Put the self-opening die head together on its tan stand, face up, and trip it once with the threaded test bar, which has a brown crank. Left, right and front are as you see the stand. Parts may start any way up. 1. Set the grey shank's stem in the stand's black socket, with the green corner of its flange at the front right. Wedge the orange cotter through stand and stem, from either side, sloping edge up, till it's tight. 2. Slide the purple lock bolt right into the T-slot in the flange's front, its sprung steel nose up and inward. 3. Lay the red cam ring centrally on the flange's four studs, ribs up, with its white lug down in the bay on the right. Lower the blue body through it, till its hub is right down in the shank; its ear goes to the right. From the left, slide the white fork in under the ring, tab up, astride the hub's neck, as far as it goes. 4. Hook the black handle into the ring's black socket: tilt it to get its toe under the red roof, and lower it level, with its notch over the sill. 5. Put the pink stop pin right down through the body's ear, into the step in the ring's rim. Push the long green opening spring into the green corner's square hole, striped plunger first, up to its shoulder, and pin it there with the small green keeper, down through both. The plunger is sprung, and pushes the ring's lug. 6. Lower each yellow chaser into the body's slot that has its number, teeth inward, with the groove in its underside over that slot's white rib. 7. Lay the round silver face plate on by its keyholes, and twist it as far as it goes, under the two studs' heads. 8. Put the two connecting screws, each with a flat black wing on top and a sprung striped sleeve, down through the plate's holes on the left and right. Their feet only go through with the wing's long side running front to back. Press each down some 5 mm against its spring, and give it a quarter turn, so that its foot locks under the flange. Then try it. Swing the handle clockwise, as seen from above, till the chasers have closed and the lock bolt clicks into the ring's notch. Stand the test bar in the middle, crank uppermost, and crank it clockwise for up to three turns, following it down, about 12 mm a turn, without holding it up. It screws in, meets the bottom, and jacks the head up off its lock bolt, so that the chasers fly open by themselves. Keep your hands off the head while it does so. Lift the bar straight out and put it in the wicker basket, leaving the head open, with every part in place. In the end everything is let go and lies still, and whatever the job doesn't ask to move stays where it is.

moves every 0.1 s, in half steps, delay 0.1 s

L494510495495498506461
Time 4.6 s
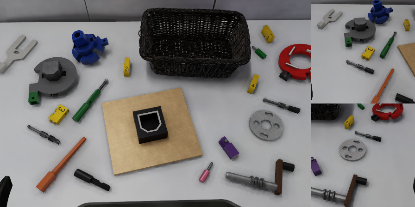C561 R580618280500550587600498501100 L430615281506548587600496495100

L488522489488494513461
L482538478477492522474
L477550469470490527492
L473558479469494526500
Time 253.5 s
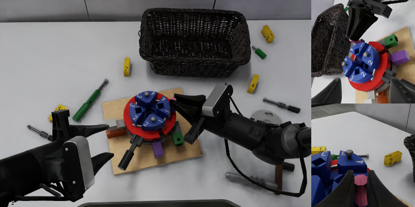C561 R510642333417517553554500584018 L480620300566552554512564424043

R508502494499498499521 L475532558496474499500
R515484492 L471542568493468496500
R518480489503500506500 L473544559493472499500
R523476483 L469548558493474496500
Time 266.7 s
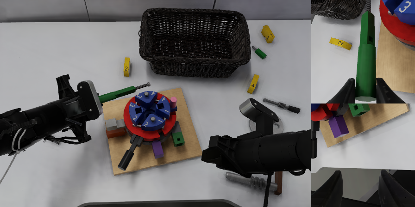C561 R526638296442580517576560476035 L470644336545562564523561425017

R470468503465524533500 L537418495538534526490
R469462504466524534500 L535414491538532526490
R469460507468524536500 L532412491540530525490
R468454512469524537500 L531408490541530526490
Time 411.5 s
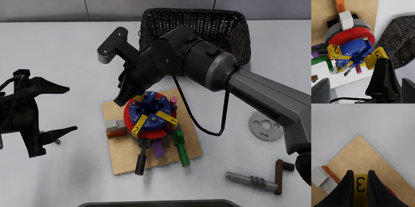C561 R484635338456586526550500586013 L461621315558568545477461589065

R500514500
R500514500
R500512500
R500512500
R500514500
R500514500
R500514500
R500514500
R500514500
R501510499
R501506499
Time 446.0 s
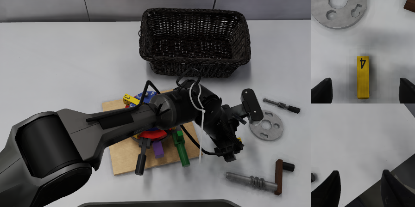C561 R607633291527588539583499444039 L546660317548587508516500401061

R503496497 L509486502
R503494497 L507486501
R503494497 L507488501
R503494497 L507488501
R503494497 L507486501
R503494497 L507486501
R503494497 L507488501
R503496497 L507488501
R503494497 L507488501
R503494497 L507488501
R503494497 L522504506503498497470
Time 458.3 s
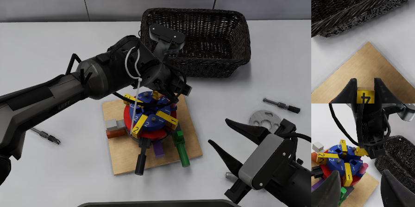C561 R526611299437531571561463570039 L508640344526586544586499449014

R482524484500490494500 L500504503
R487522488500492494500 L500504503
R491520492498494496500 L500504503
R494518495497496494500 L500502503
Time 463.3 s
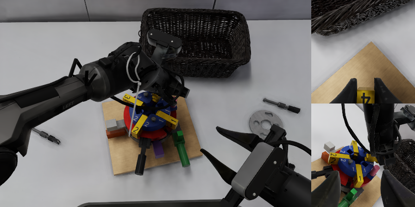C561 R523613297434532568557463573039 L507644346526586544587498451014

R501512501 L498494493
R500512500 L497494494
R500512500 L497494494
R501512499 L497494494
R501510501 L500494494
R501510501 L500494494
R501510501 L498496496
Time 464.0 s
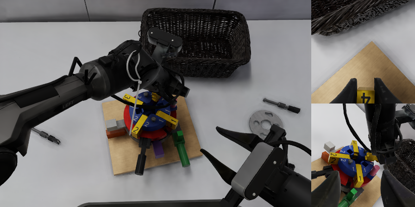C561 R523613297434532568557463573039 L507644346526586544587499451014

R501510499 L498496496
R501510499 L500496494
R501510501 L498496496
R501510501 L498496496
R501510501 L503500494
R500510500 L507504493
R500510500 L507504493
R500510500 L507504493
R500510500 L501504496
R501510501 L496506499
R501510501 L490506502
R501510501 L487506502
R500510500 L492506500
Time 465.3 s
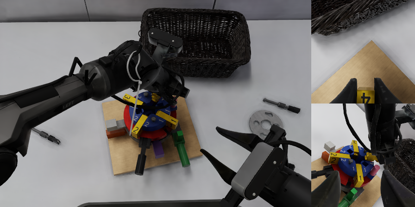C561 R523613297434532568557463573039 L507644346526586544586499450014

R500510500 L492506500
R500510500 L497506497
R501510499 L501506496
R500510500 L505508494
R501510501 L508508491
R501510501 L507508493
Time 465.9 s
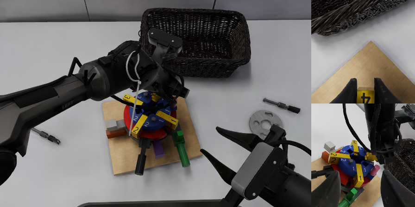C561 R523613297434532568557463573039 L507644346527586544586499450014

R500510500 L505510494
R500510500 L500510497
R500510500 L496510499
R500510500 L493510502
R500510500 L489510503
R503510500 L490512502
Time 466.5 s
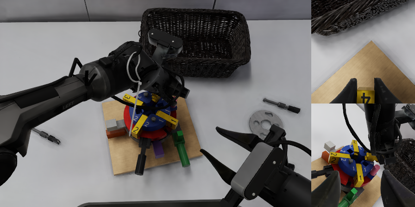C561 R523613297434533568557463573039 L507645346527586544586499450014

R503508500 L492512500
R501508501 L496512499
R501508501 L500512494
R503508500 L500514494
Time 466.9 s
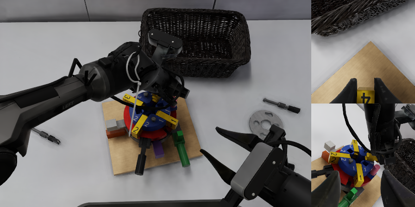C561 R523613297434533568557463573039 L507645346527586544586499450014

R501508499 L500514494
R500508500 L498514496
R501508501 L497514497
R501508501 L497514497
R501508501 L497512497
R503508500 L497510497
R503508500 L499510499
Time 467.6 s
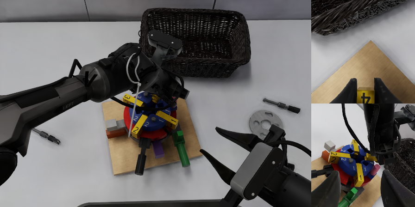C561 R523614297434533568557462573039 L507646345527586544586499450014

R501506501 L499508499
R501506501 L499508499
R501506501 L499508499
R501506501 L499508499
R503506500 L499508499
R501504499 L499506499
R500504500 L499506499
R500504500 L499506499
R501504501 L499506499
R501504499 L499506499
R500504500 L500506497
R500504500 L499506499
R500504500 L499504499
R501504499 L499504499
R501504499 L499504499
R501504501 L499504499
R501504501 L499504499
R501504501 L499504499
R501504499 L499504499
R501504499 L499504499
R500504500 L499504499
R501504501
R501504501
R500504500 L497510497
R500504500 L498516496
R501504499 L497522494
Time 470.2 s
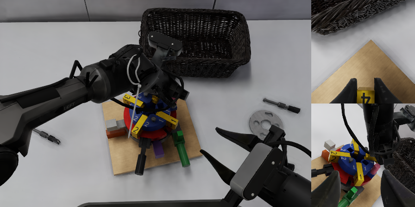C561 R523614297434533568557462573039 L507647345527586544587499450014

R501504499 L498524493
R500504500 L497520494
R501504501 L497518494
R501504501 L497520494
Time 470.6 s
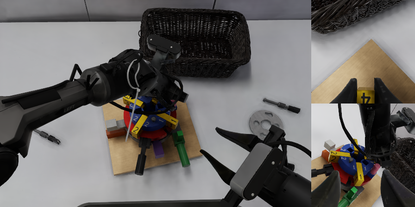C561 R523614297434533568557462573039 L507648345528585545587498450014

R501504501 L497520494
R500504500 L497520494
R501504499 L497520497
R501504499 L499520499
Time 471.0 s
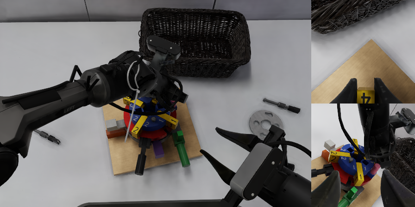C561 R523614297434533568557462573039 L507649345528585545587498450014

R500504500 L499522499
R501504501 L500522500
R501504501 L500520500
R501504501 L503520500497498500490
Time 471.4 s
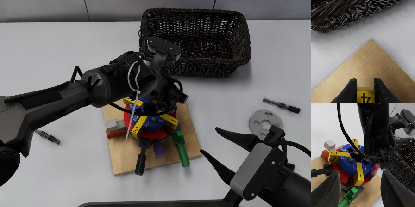C561 R523614297434533568557462573039 L507650345527585545586499450014

R501504499 L501518499
R501504499 L501516499
R500504500 L500516497
R501504501 L500516497
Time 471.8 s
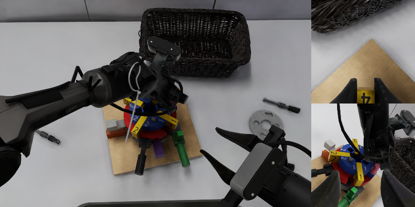C561 R523614297434533568557462573039 L507650346527585545587499450014

R501504501 L503516497
R501504499 L501518496
R501504499 L500516497
R500504500 L500516497
R501504501 L500518497
R501504501 L500518497
R500504500 L500516497
R501504499 L501516496
R501504499 L501516496
R500504500 L500516497
R501504501 L500516497
R501504501 L500514494
R501504499 L498510493496502502490
R501504499 L497510492
R500504500 L495510490
R501504501 L497510489
R501504501 L495510488
R501504499 L495512488
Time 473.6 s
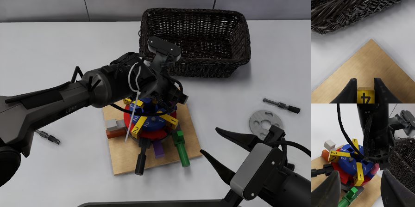C561 R523614297434533568557462573039 L507650345528585545586499449014

R500504500 L494512489
R500504500 L494514492
R500504500 L495516493
R501504499 L497516494
R501504499 L497516494
R501504501 L498516493
R501504501 L498514493
R501504501 L498514493
R500504500 L498516493
R500504500 L497516494
R501504499 L498514493
R501504499 L498514493
R500504500 L498516493
R501504501 L497516494
R501504501 L497516494
R500504500 L498516493
R500504500 L498514493
R501504499 L498514493
R501504499 L498510493
R500504500 L498506493494498503490
R501504501 L498504493494500503490
R501504501 L497500492494498503490
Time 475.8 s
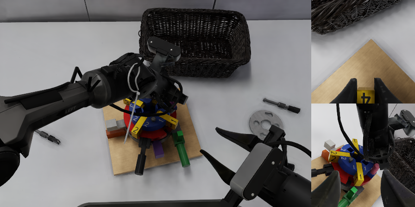C561 R523614297434533568557462573039 L507650345528585546586499449014

R500504500 L497500492
R500504500 L497502494
R501504499 L497502494
R501504499 L495504493
R500504500 L495504493
R501504501 L497502494
R501504501 L495502493
R500504500 L495504493
R501504499 L497504494
R501504499 L497502494
R500504500 L495502493
R501504501 L495504493
R501504501 L497504494
R500504500 L497504494
R501504499 L495504493
R501504499 L495504493
R500504500 L495502493
R501504501 L497502494496498502514
R501504501 L498502496496498502509
R500504500 L500502497494498500507
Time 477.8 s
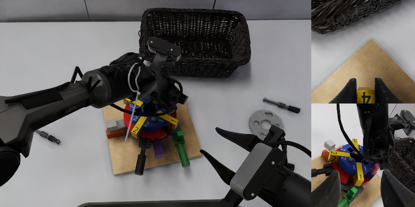C561 R523614297434533568557462573039 L507650345527585545586499449022

R501504499 L501502499
R501504499 L503500500
R500504500 L503498500
R501504501 L504496501
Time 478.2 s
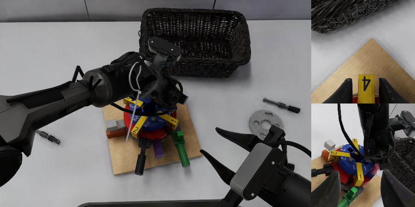C561 R523614297434533568557462573039 L507650346527585545586500449022

R501504501 L504494501
R500504500 L504494501
R501504499 L503494500
R501504499 L504492501
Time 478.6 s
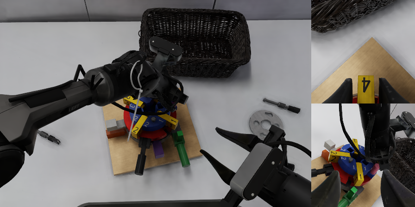C561 R523614297434533568557462573039 L507650346526586544586500449022

R500504500 L503492500
R501504501 L504492498
R501504501 L503492500
R500504500 L503492500
R501504499 L503492500
R501504499 L504492498
R500504500 L503492500
R501504501 L503494500
R501504501 L504494501
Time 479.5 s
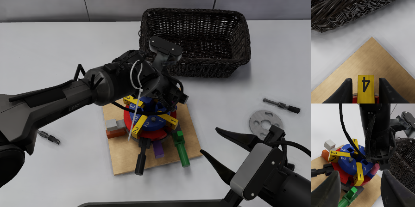C561 R523614297434533568557462573039 L507650346526586544586500449022

R500504500 L504494501
R501504499 L503494503496498502500
R501504499 L504496504490498505500
R500504500 L506496505486498506500
R501504501 L507496507483500507500
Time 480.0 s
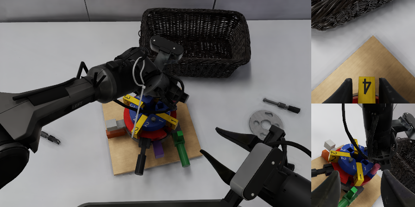C561 R523614297434533568557462573039 L507651346523589540586501449022

R501504501 L507496507483500507500
R501504499 L507498504483500507500
R501504499 L507496504483498507500
R500504500 L509496502483498507500
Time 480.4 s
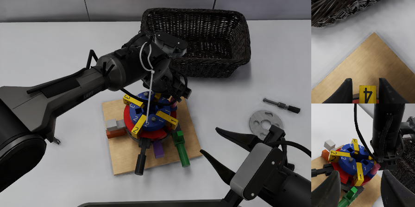C561 R523614297434533568557462573039 L508652347518593532586501449022

R501504501 L507496504483498507500
R501504501 L507496501485500505500
R500504500 L507496501486500504500
R500504500 L506494500490500502500
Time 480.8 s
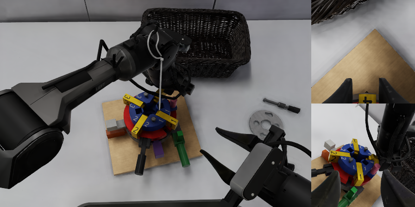C561 R523614297434533568557462573039 L508653348513596524586501450022

R501504499 L506492500494500500500
R501504499 L506492500
R500504500 L507490498
R501504501 L506490500
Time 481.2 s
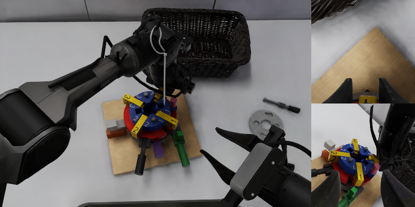C561 R523614297434533568557462573039 L508653348512597522586501450022

R501504501 L506490500
R500504500 L507490498
R501504499 L506490500
R501504499 L506490500
R500504500 L506490500
R501504501 L507490498
R501504501 L507490498
R500504500 L506490500
R501504499 L506490500
R501504499 L506490500500500497478
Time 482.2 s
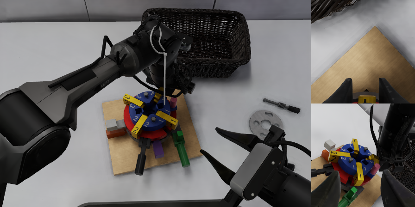C561 R523614297434533568557462573039 L508653348512597522586501450022

R500504500 L506492500500500497478
R501504501 L506492500500500497487
R501504501 L504492501500500497487
R500504500 L506492500500500497487
R500504500 L506492500
R500504500 L506492500
R501504499 L504490501504498496490
R501504499 L503488503508498491490
R500504500 L503486503514498488490
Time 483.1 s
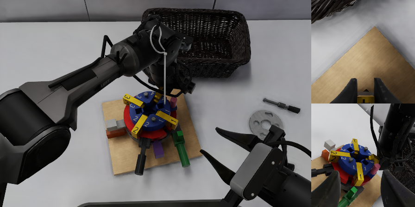C561 R523614297434533568557462573039 L508653348513597522586500450013

R501504501 L503484503518498486490
R500504500 L504482501521498486490
R500504500 L503482500522498485490
R501504499 L503480500523498486490
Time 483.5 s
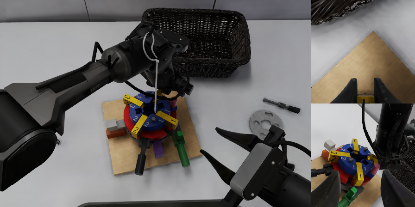C561 R523614297434533568557462573039 L508652348519593531587499450013

R501504499 L501480499523498486490
R500504500 L500482497523498486490
R500504500 L500482494523498486490
R500504500 L498484493521498486490
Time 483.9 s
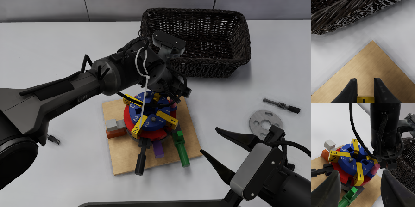C561 R523614297434533568557462573039 L508650348526587542587499450013

L498484493519498488490
R503504500 L498488493515498489490
L498490493512498492490
L498490496507498495490
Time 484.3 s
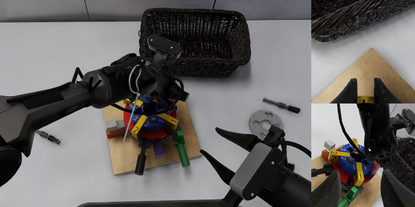C561 R523614297434533568556462573039 L508649348530581550587499450013

L498492496
L498494496
L498494496
L498494496
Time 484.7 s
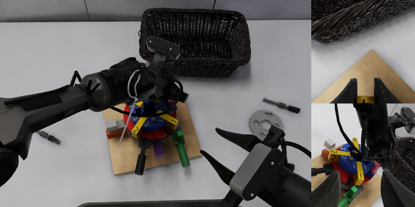C561 R524614297434534568556462573039 L508649348530580551587499450013

L498492496
L498494496
L498494496
L498494496
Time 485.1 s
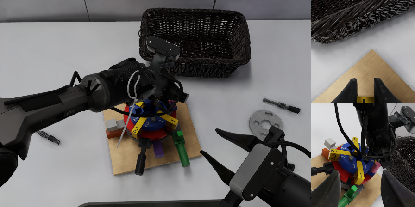C561 R524614297434534568556462574039 L508649347530580552587499450013

L500494497
L500494497
L500494497
L500494497
L500494494
L501494493501500499490
L501496493
L501500493
L503502494
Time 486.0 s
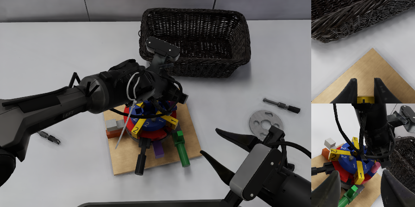C561 R524614297434534568556462574039 L508649347530580552587499450013

L504504496
L504506496
L504506496
L504510496
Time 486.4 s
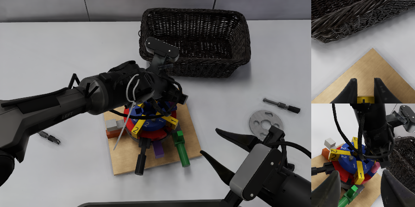C561 R524614297434534568556462574039 L507649347531579553587500450013

L504512496
L503512497
L504512498
L504512498
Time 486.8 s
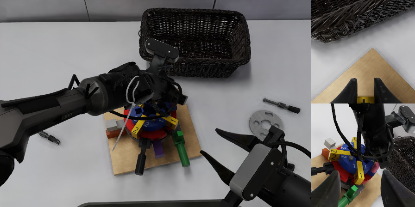C561 R524614297434534568556462574039 L507649347531579553587500450013

L504510498
L504510498
L504510498
L504510498
L504510498
L504510498
L504508498
L504506498
L504504498
